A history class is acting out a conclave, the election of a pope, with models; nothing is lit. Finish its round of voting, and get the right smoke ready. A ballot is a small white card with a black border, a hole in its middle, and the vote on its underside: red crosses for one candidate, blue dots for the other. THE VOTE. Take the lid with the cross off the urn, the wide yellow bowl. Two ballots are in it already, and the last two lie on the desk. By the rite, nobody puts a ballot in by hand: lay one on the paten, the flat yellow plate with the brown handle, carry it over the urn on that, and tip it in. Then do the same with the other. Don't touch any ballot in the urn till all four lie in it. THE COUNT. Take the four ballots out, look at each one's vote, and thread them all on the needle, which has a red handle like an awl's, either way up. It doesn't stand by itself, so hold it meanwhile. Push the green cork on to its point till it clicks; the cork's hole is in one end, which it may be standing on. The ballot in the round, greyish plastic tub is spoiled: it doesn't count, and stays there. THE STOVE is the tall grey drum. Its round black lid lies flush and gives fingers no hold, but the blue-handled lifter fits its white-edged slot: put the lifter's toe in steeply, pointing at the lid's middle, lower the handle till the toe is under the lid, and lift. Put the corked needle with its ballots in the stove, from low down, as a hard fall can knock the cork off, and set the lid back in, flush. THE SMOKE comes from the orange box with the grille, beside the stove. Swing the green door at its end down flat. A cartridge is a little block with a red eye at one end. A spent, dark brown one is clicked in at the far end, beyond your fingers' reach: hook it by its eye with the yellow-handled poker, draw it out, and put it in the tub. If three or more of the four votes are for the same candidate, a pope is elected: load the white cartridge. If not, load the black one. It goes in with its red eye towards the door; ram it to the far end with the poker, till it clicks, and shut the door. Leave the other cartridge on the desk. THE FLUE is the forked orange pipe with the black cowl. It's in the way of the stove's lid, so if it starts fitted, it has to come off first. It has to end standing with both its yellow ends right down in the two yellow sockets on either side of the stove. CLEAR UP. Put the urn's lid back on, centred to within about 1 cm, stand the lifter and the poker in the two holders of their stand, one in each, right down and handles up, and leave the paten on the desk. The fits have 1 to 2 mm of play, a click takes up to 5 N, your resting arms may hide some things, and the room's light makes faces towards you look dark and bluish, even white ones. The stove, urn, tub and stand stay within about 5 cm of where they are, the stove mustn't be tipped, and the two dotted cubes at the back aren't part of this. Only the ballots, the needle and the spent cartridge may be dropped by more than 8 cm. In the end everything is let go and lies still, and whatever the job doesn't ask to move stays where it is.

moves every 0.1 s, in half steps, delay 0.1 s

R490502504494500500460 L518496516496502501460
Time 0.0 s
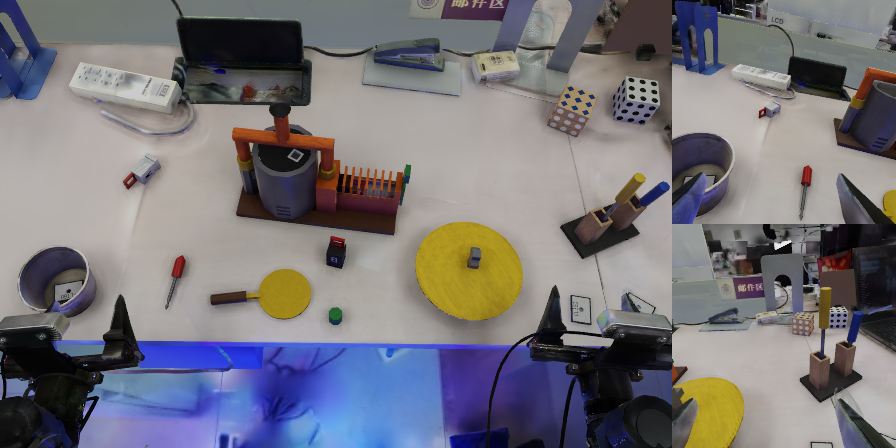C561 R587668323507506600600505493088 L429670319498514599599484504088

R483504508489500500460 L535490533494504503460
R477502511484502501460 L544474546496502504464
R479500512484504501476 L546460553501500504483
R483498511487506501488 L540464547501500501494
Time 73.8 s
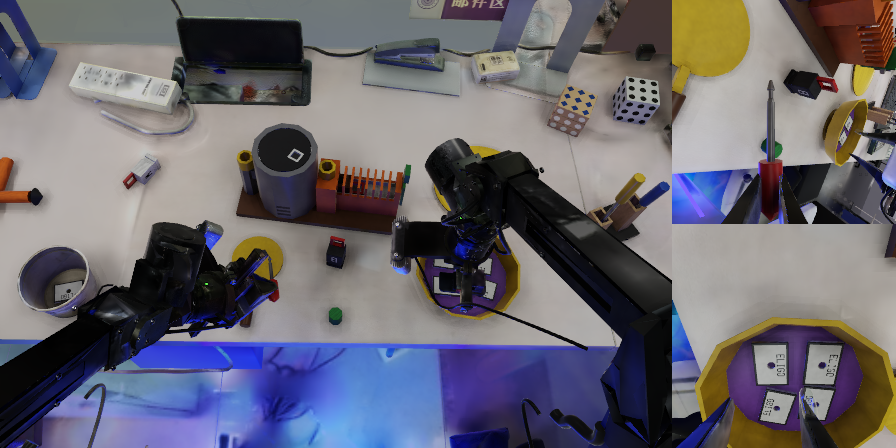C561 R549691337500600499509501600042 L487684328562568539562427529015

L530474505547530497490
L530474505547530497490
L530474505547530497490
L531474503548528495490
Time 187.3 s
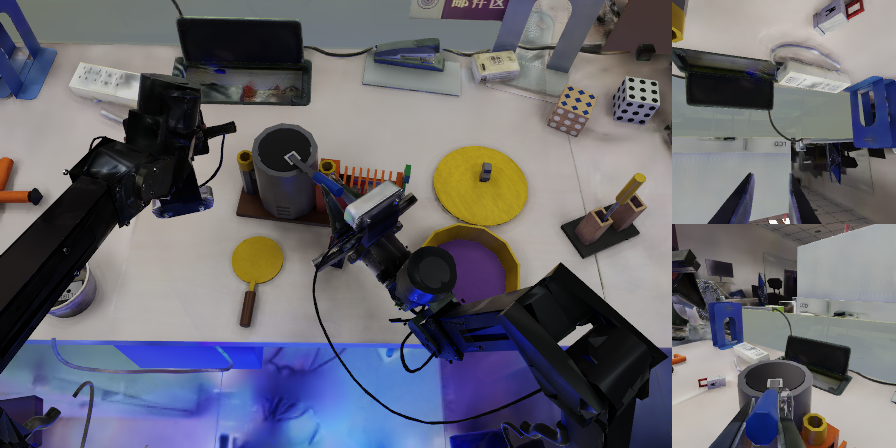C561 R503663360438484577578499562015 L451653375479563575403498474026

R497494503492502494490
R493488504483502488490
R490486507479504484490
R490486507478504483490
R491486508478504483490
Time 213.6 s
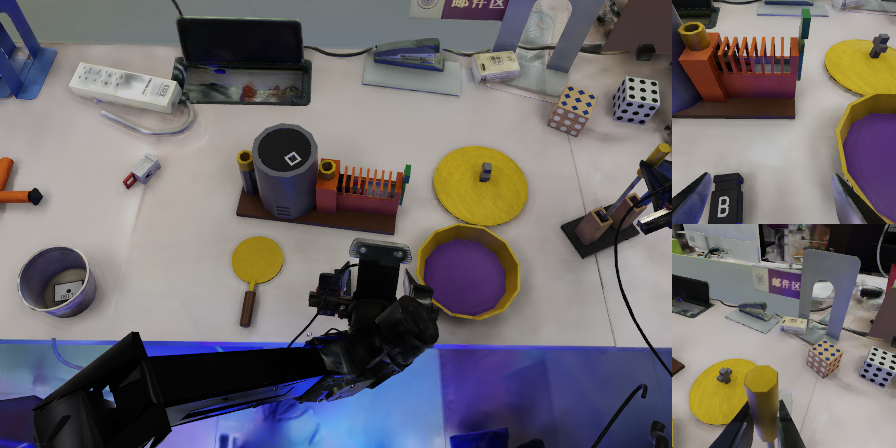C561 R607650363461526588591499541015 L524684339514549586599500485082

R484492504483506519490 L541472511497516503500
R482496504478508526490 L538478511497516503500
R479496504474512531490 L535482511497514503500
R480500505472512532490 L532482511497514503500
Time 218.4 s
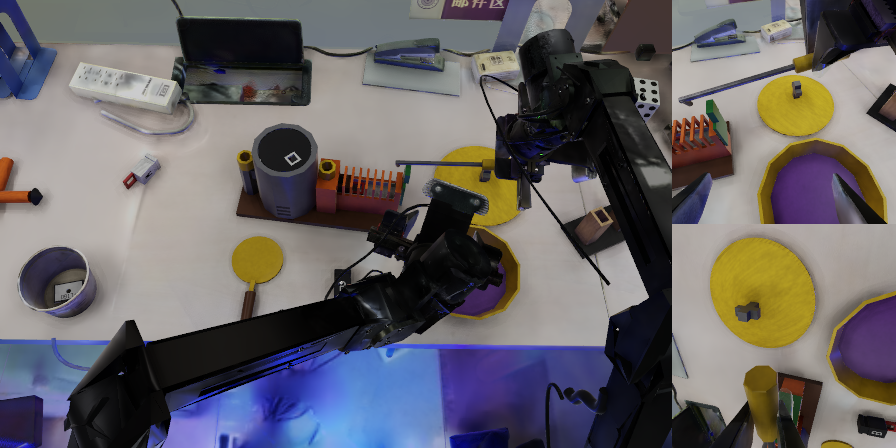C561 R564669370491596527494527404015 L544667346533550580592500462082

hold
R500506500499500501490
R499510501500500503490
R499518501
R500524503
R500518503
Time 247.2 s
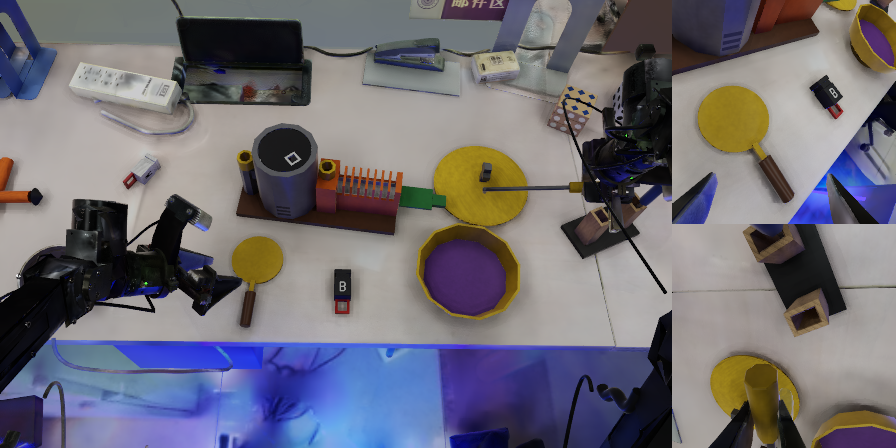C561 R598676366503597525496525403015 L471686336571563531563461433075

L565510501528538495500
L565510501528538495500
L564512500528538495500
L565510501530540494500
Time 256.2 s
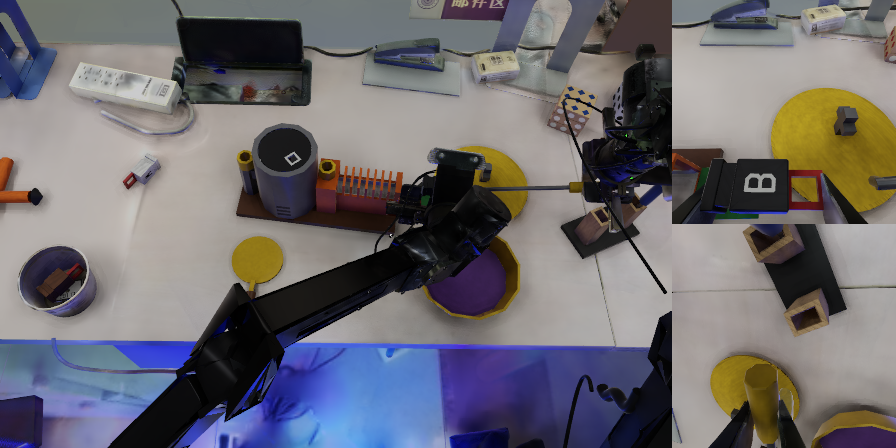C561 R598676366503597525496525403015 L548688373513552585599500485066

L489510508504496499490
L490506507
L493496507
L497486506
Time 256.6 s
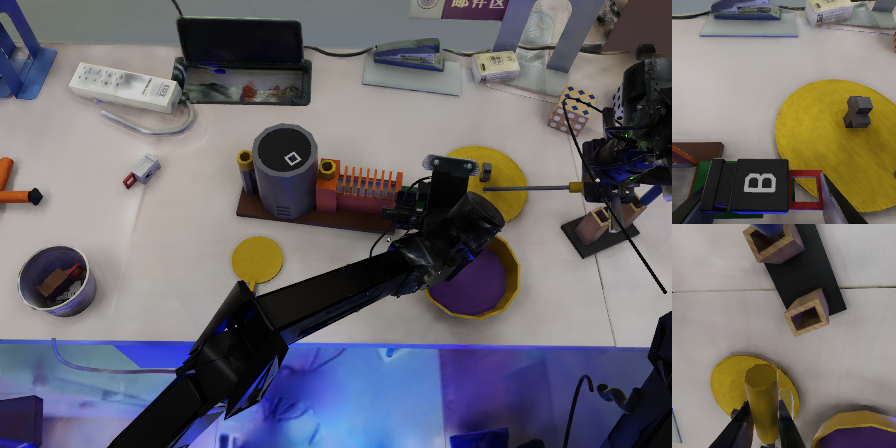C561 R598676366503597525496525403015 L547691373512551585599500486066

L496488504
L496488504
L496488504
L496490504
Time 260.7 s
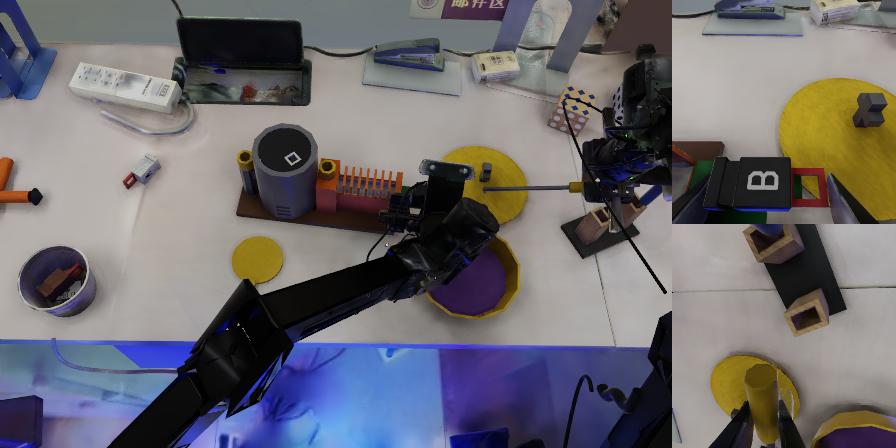C561 R598676366503597525496525403015 L546694373510550586599502487075

L498438463
R494504500 L495442455500506497500
R489508503501502499490 L493448449501510499500
R482514504 L495448443501516499500
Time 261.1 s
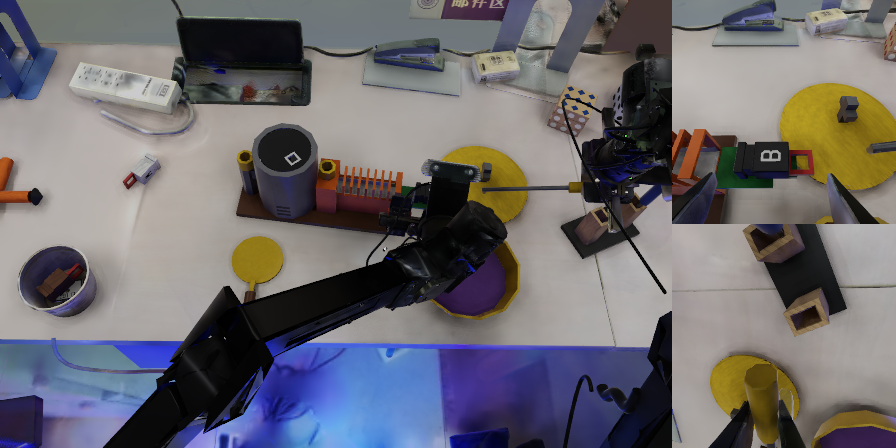C561 R597677366503597525496525403015 L544683365512550586599502485075

R483516505501502496490 L501444441500522497500
R487512504 L504454452499520496500
R490510504 L504462458500518497500
R491508503 L502470462500516497500
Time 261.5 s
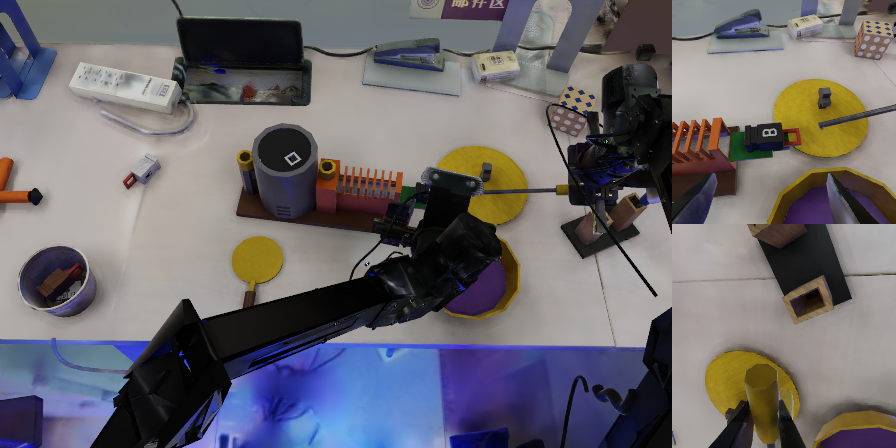C561 R594679367504597525497526403015 L544675356522550584597501474075

R491508503 L502472465500514497500
R494508503 L505472470500512497500
R496508501 L503480477500510497500
R497508500500502497490 L503486480500510497500
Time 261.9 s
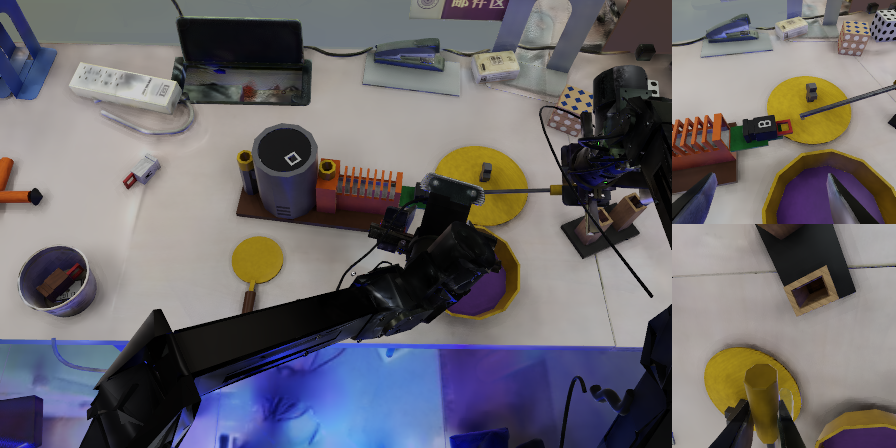C561 R592680367504597526497526403015 L543671350527550582595501468075

R497506500 L503488483500508497500
R496506501 L506484483500508497500
R497506503 L506484483500508497500
R499506501 L506484483500508497500
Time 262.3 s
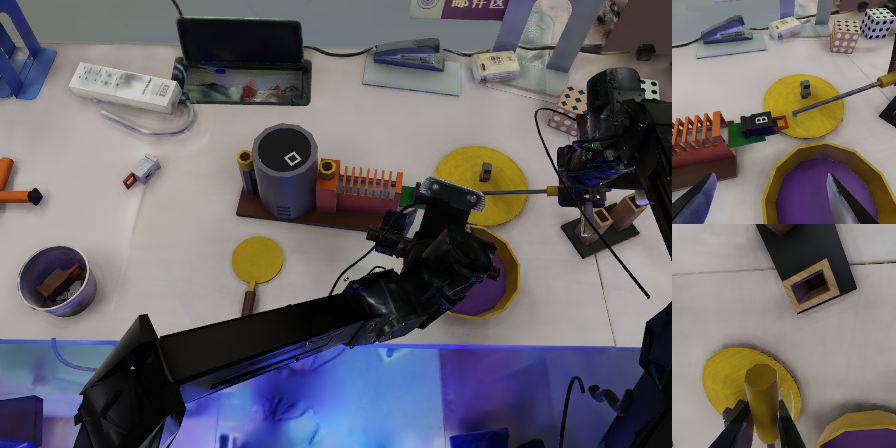C561 R591681367505596526497526404015 L543669348530550581593501464075

R499506501 L503488486499506499500
R500506500 L504492490
R500504500 L503496494
R501504499 L503498494
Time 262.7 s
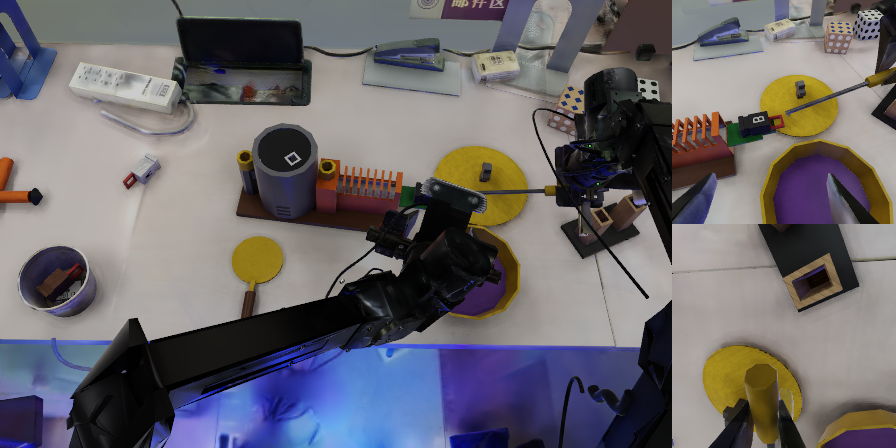C561 R591681368505596526497526404015 L543668347532550581593501463075

R501504499 L504498496
R501504499 L504498496
L503496497
L501496496
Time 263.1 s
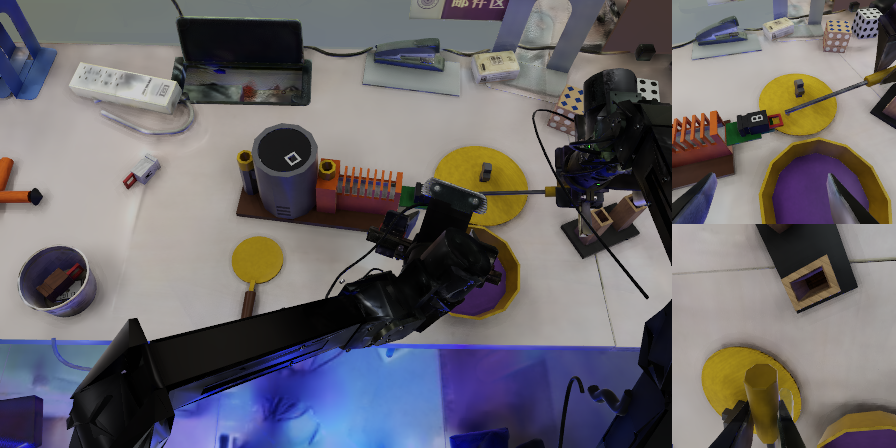C561 R591682367506596526496526404015 L544668346532550580593500462075

hold
hold
hold
hold
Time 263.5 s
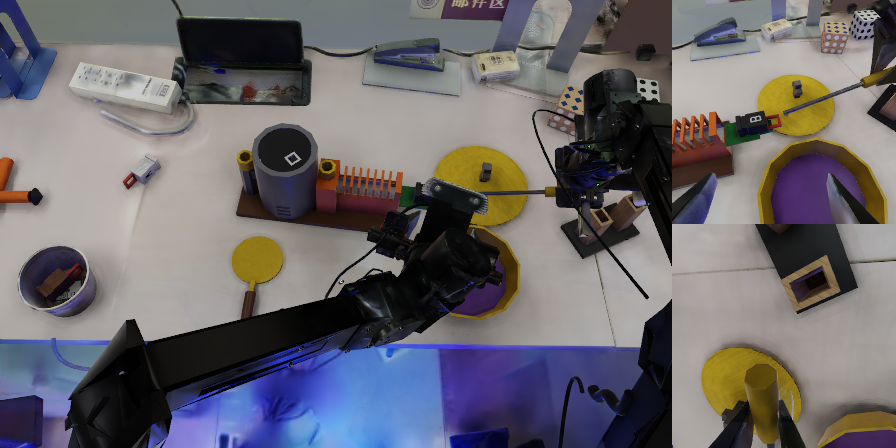C561 R591682367506596526496526404015 L544668346533550580592500462075

hold
R487508504500500506490
R474516505500500511490
R466518508500500514490
R466516508501500516490
R472514505501500513490
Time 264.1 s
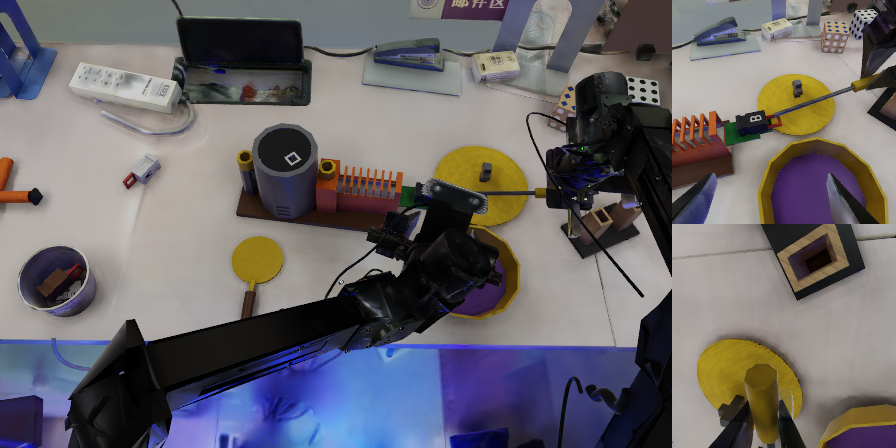C561 R587684368500597526494526404015 L544668346533550580592500462075

R476512504503500511490
R476512504501500510490
R474510505503500511490
R482506504501500510490
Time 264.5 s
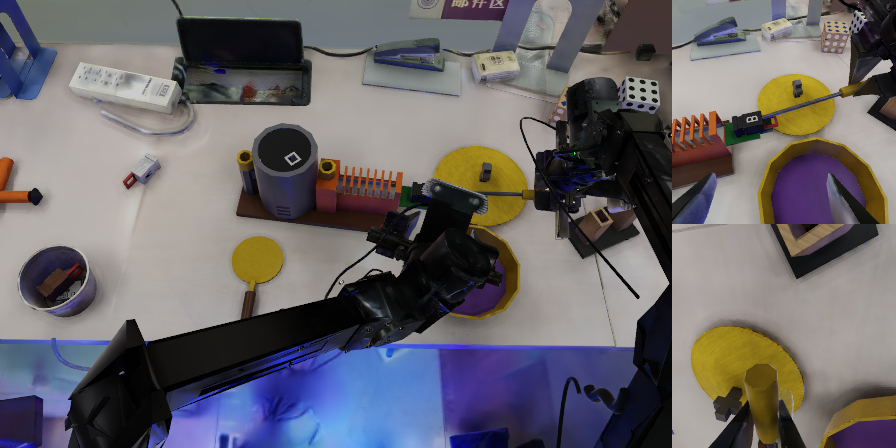C561 R583687369495596527492526404015 L544668346533550580592500462075

R484506501500500508490
R484504501501500507490
R483506502501500507490
R482506504500498508490
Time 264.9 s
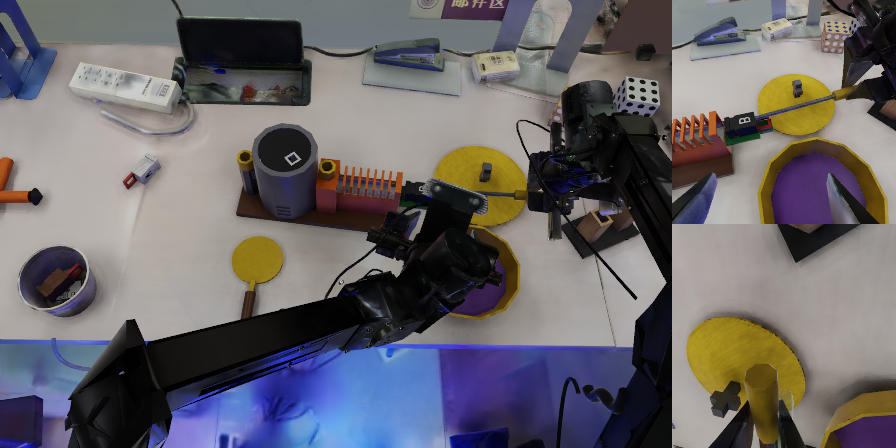C561 R581688369492596527491526404015 L544668346533550580592500462075

R483506502500498508490
R482506501500498508490
R486502503501500507490
R490502501
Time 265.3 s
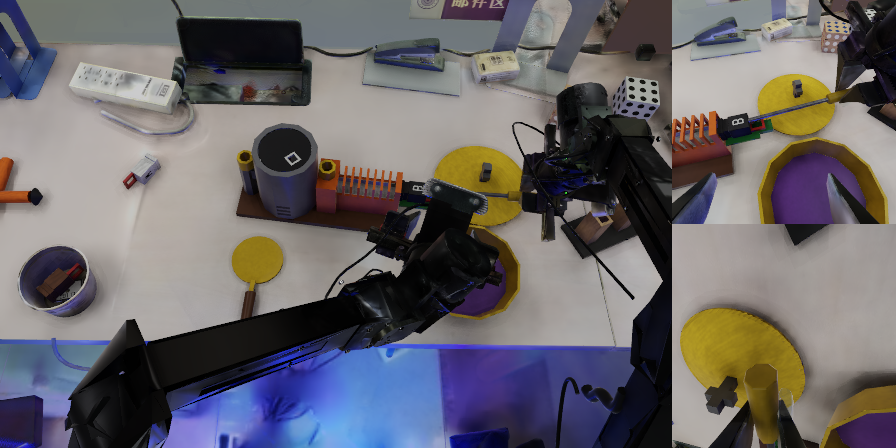C561 R579689369489596527491526404015 L544668346533550580592500462075

R496500501
R496500501
R496498501
R496498501
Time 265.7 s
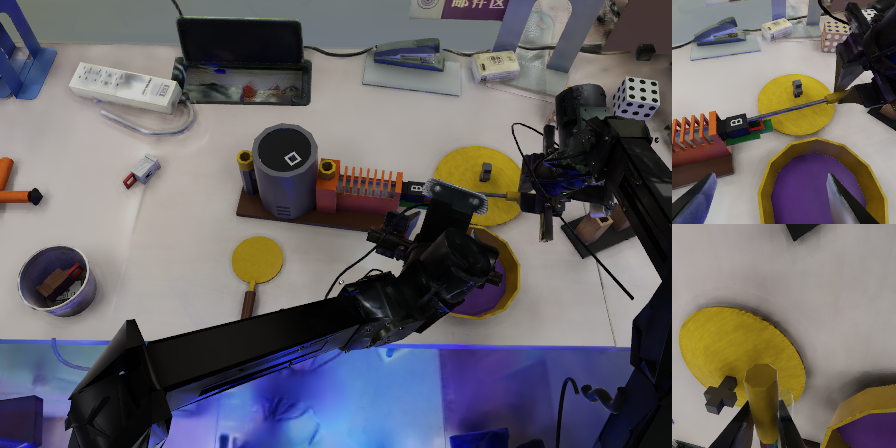C561 R578689369488596527490526404015 L544668346533550580592500462075

hold
hold
hold
hold
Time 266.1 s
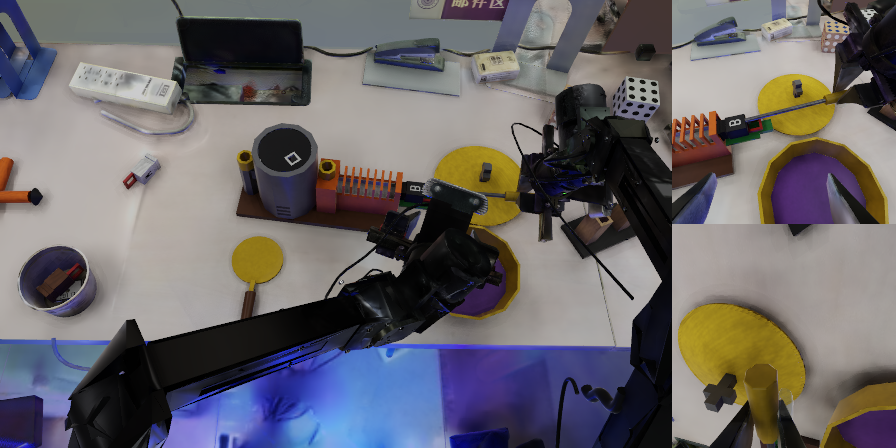C561 R578689369487595527490526404015 L544668346533550580592500462075

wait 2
R486508500501500504490
R470516501501500510490
R452516502501498510490
R443512505501498510490
R439506506
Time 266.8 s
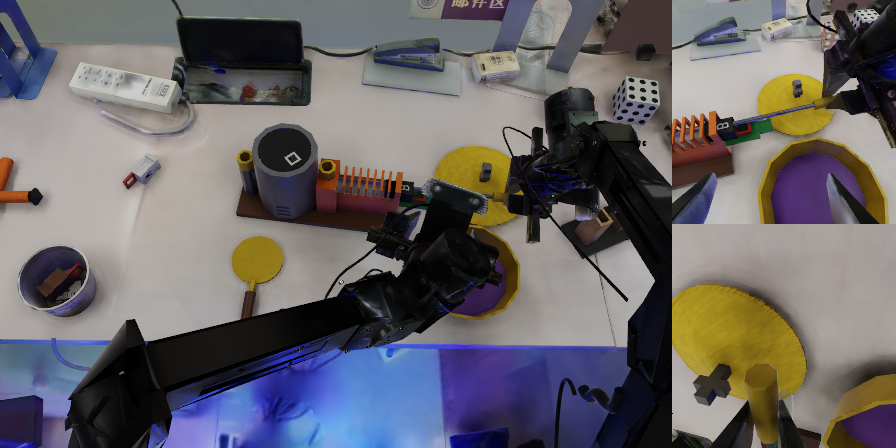C561 R571691370482594528490527404015 L544668346533550580592500462075

R439504506
R440500507
R445498509
R466500505
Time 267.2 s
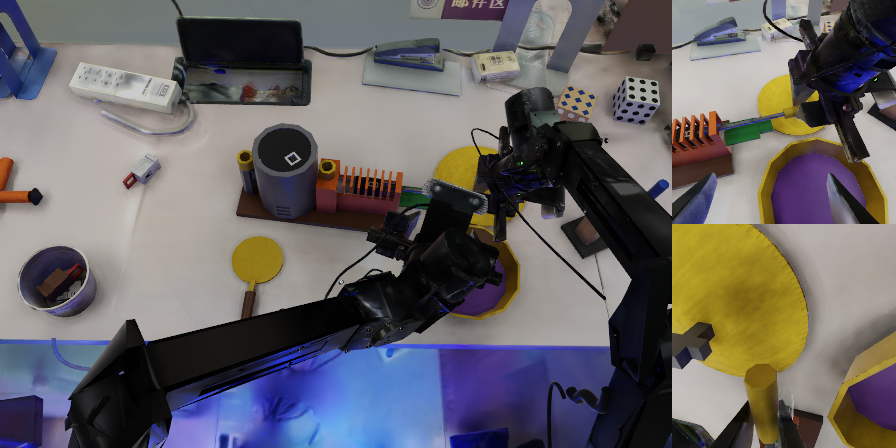C561 R559692371480594528490526404015 L544668346533550580592500462075

R473502504
R474500505
R472500505
R483500502
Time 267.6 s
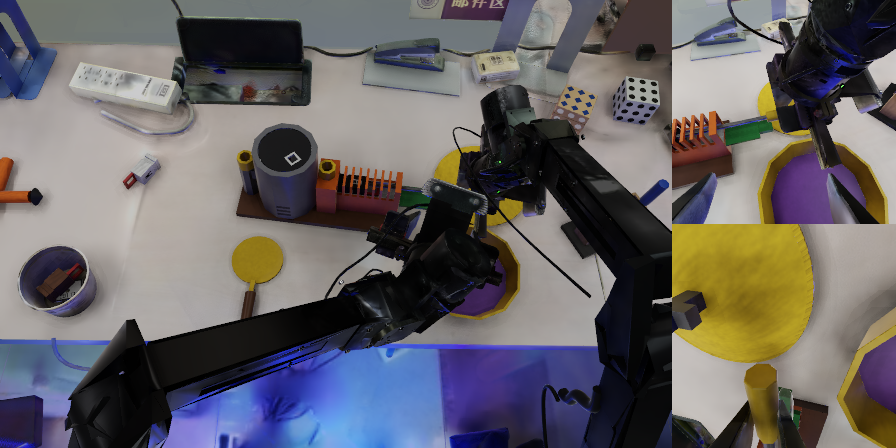C561 R553692372480594528489526404015 L544668346533550580592500462075

R490500501
R490500501
R486500500
R483500500
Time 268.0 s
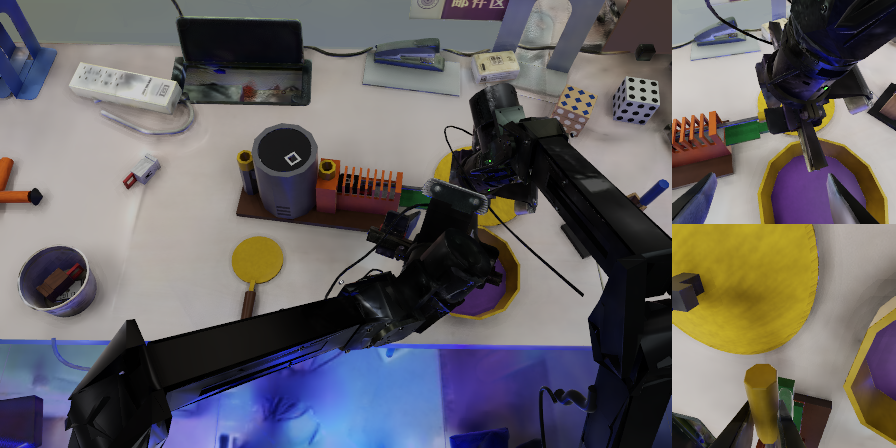C561 R552692373482594528489527404015 L544668346533550580592500462075

R479502501
R473502501
R480500500
R489498500
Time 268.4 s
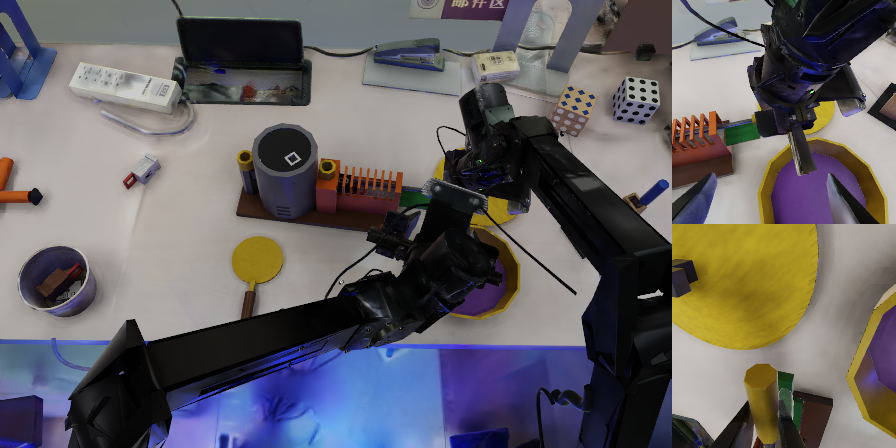C561 R549692373482594528489526404015 L544668346533550580592500462075

R496498501
R496498501
hold
hold
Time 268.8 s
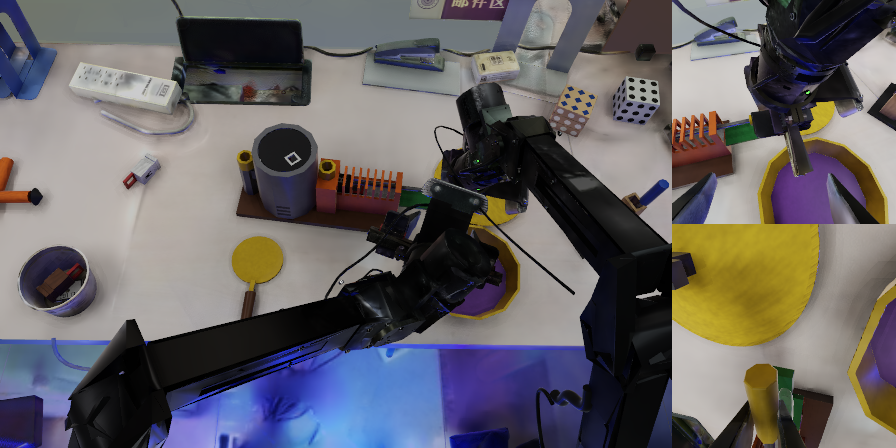C561 R549692373482594528489526404015 L544668346533550580592500462075

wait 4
R509500497
R521500496
R538498494
R554492490
R569492491
R577496490
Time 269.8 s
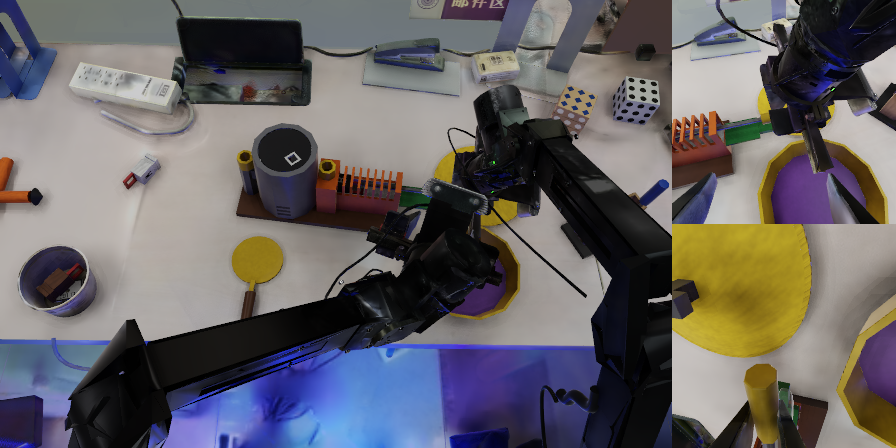C561 R556692371480594528488526404015 L544668346533550580592500462075

R581498489
R584498489
R575492489502500493490
R571488487499498490490
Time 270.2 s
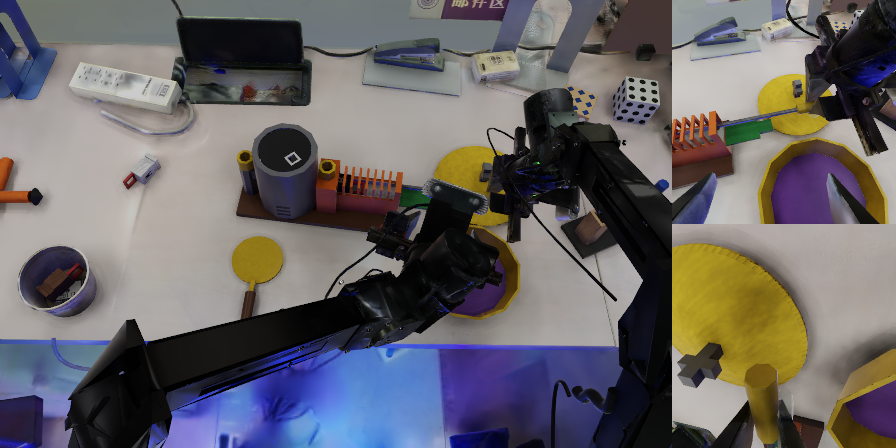C561 R570691370481594529488527404015 L544668346533550580592500462075

R567478486498498480490
R567474486496500476490
R554476487496500479490
R548482490496500482490
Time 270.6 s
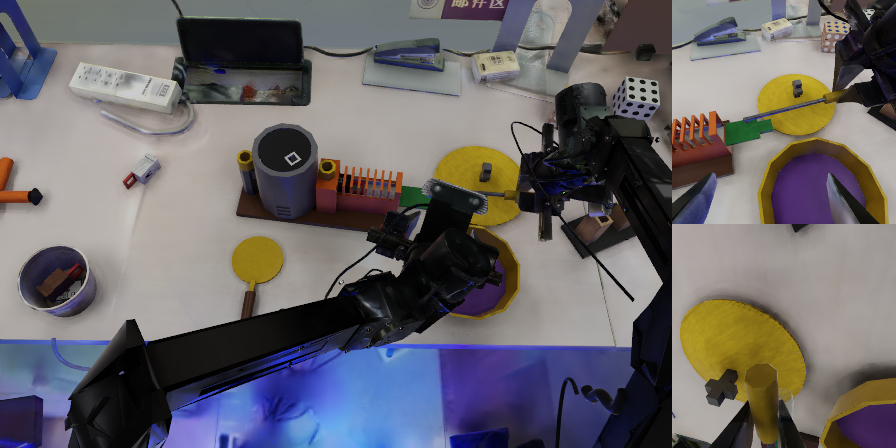C561 R579687369490596527491527404015 L544668346533550580592500462075

R545488490496502482490
R544490491498502480490
R538492491498502483490
R528492492497500486490
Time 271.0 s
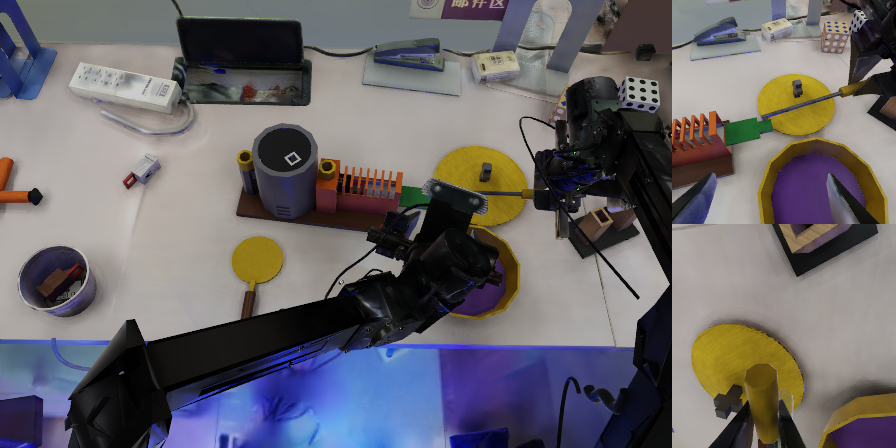C561 R584686368498597526494526404015 L544668346533550580592500462075

R527492493497500489490
R528492492497502489490
R530494494497502489490
R531494492497502486490
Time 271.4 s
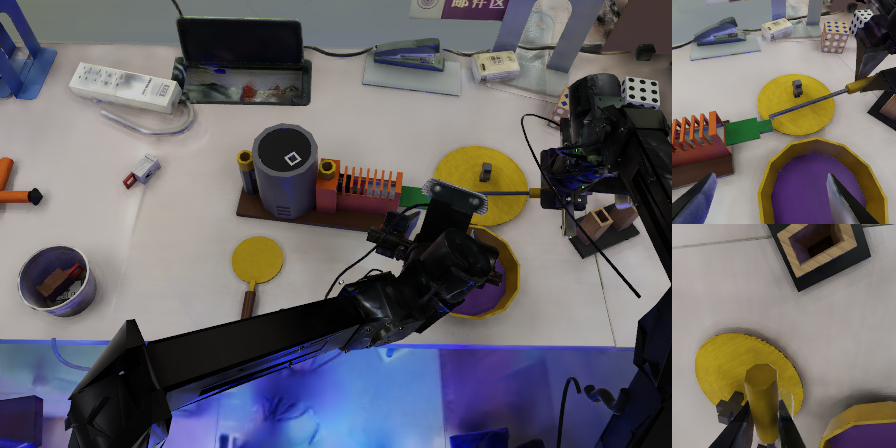C561 R587684368502597526495526404015 L544668346533550580592500462075

R528494492497502489490
R523498492497502491490
R517498495497502494490
R516498493497502494490
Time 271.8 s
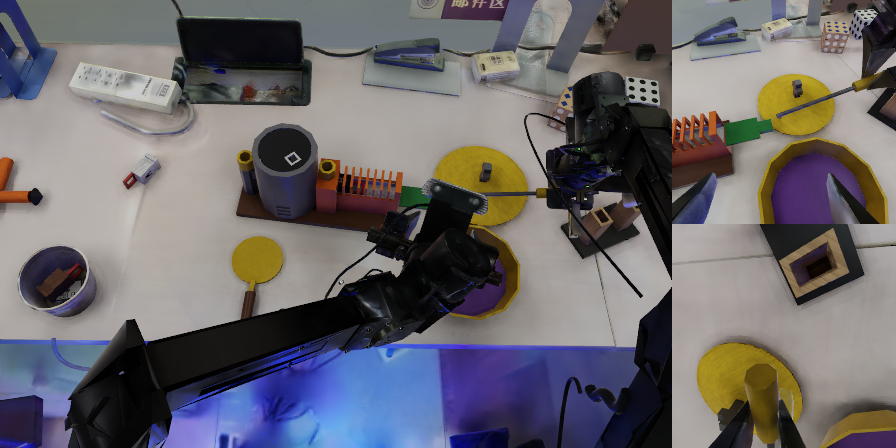C561 R589684368505597526496526403015 L544668346533550580592500462075

R514498495
R514502492
R514502495
R511502495
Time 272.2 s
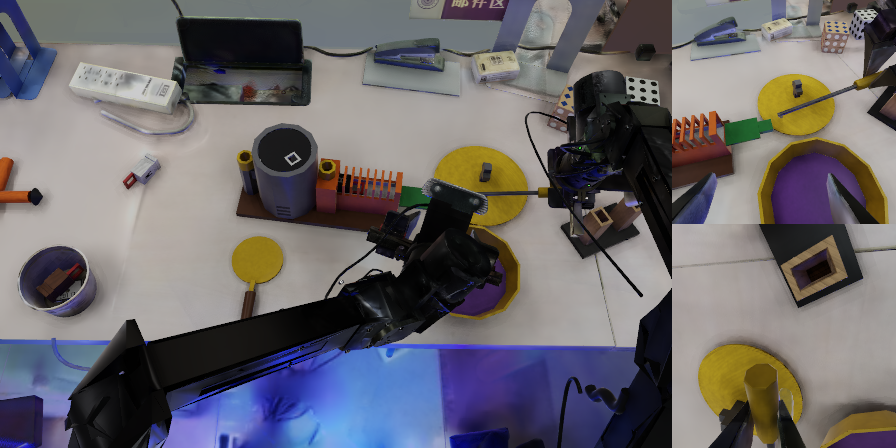C561 R590683368506597525496526403015 L544668346533550580592500462075

R507502496
hold
hold
hold
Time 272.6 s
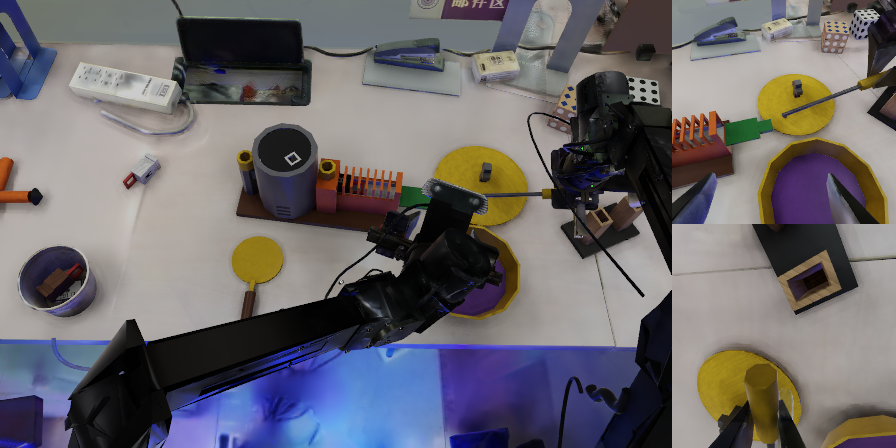C561 R591683367507597525496525403015 L544668346533550580592500462075

hold
R499508499
R497514500501500501490
R497528503
R496536507
R496536507
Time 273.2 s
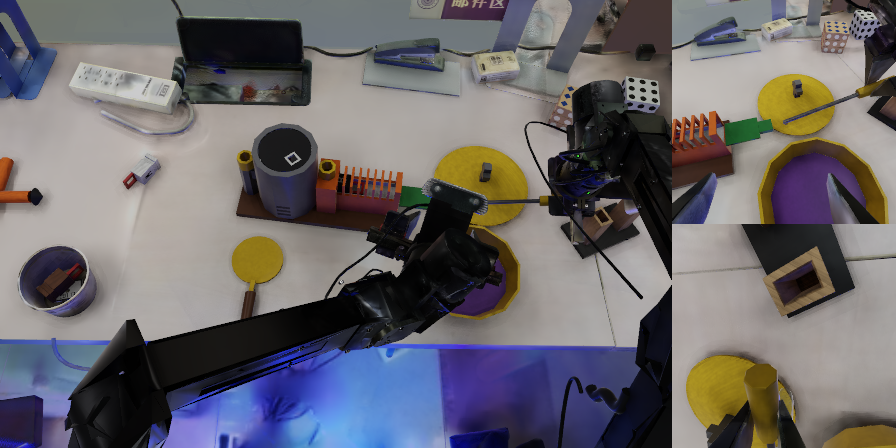C561 R591689366507597524496524403015 L544668346533550580592500462075

R494534508
R494520508
R496508507
R483500508
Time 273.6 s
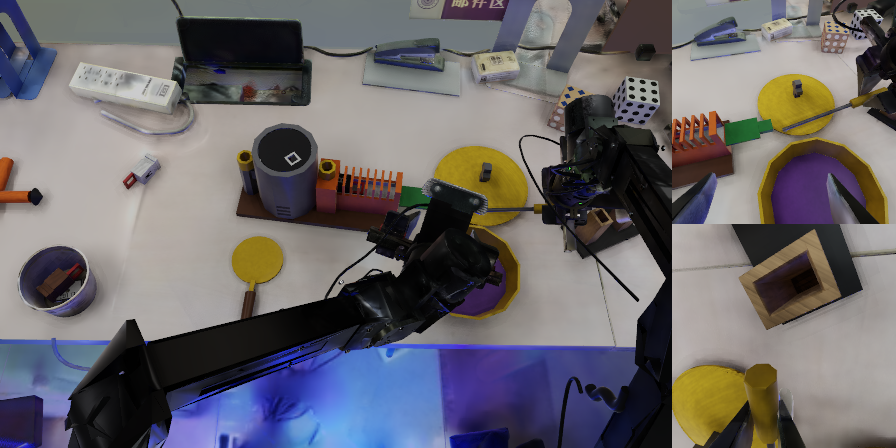C561 R590693367507597524496525403015 L544668346533550580592500462075

R469500508
R459500509
R459498509
R476496507
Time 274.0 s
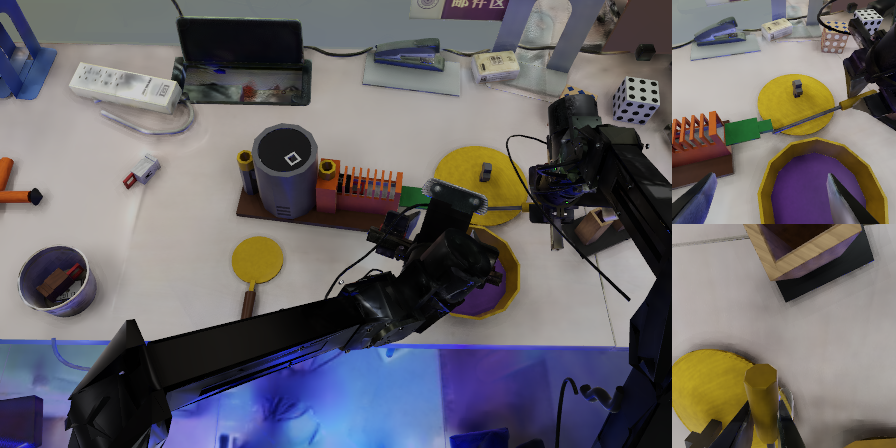C561 R584693368507597525497525403015 L544668346533550580592500462075

R491498503
R501478501
R503458503
R497442503
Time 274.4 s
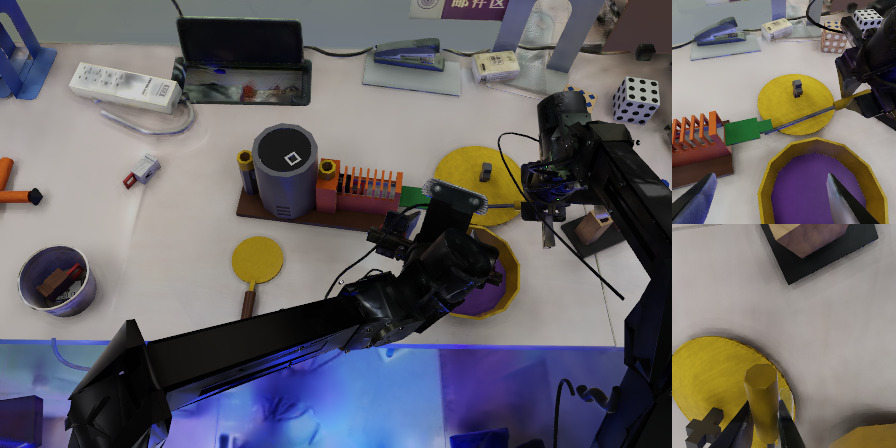C561 R583691368507597524497525403015 L544668346533550580592500462075

R492436500
R480434502
R469436502
R456444503
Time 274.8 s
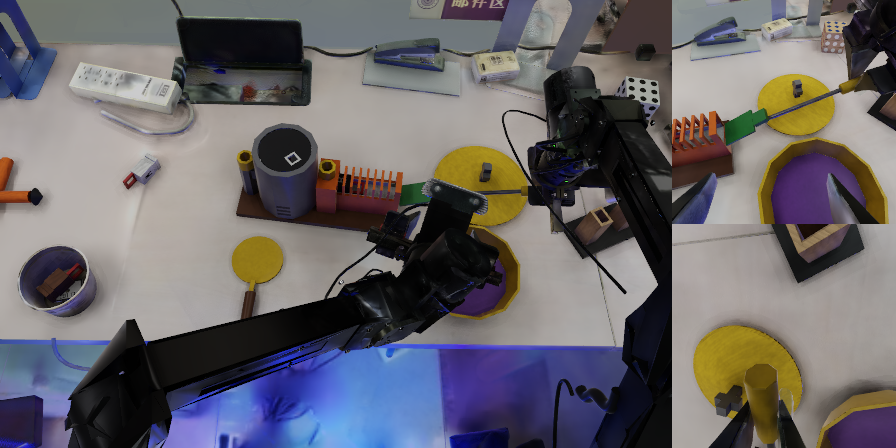C561 R581680369509597524497525403015 L544668346533550580592500462075

R449456505
R449472505
R452482505
R455488505
